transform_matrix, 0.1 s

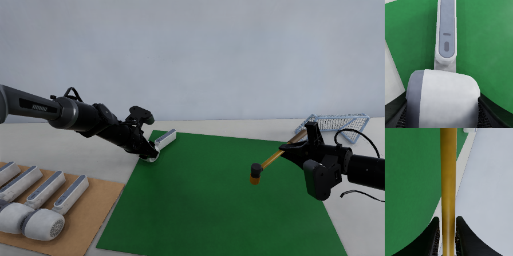R 383 -236 132, 69 57 -44, 30 32 90, 13. L 471 153 44, 47 -31 -82, -55 -84 0, 52. Camera 11 5 470, 81 1 -59, 2 -100 2
right matrix: -0.652 0.304 0.694 0.383 0.756 0.325 0.568 -0.236 -0.053 0.896 -0.442 0.132; gripper: 0.013
left matrix: 0.688 -0.549 0.474 0.471 -0.455 -0.836 -0.308 0.153 0.566 -0.004 -0.825 0.044; gripper: 0.052

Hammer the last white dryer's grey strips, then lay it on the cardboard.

right matrix: -0.652 0.305 0.694 0.383 0.756 0.325 0.568 -0.236 -0.052 0.895 -0.443 0.132; gripper: 0.000
left matrix: 0.686 -0.555 0.471 0.469 -0.460 -0.832 -0.311 0.153 0.564 -0.003 -0.826 0.047; gripper: 0.046
